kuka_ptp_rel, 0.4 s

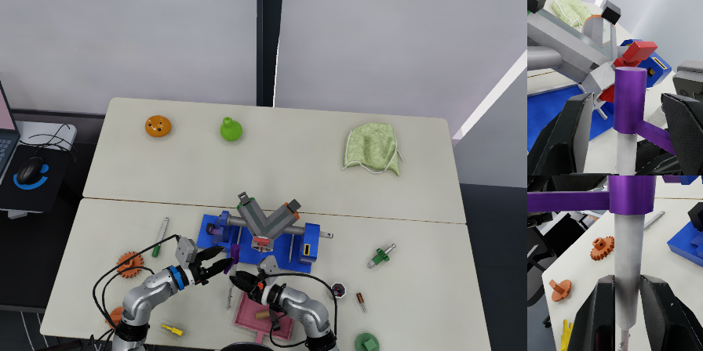R joints -26 -8 12 -24 55 61 9, 263 64 137, 40 90 -19, 70 -43 -57, 16. L joints -24 49 14 -22 -84 57 -15, 298 88 202, 55 -82 -17, -69 -56 47, 43. Camera 39 -18 1109, 47 3 -88, 6 -100 0

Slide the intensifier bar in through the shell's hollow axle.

R: PTP_REL {A1 0.00, A2 -0.01, A3 0.00, A4 0.00, A5 0.00, A6 0.09, A7 -0.06}
R: GRIP(0.0)
L: PTP_REL {A1 -3.73, A2 -3.57, A3 -4.88, A4 2.58, A5 4.55, A6 -2.00, A7 -2.13}
L: GRIP(41.9)
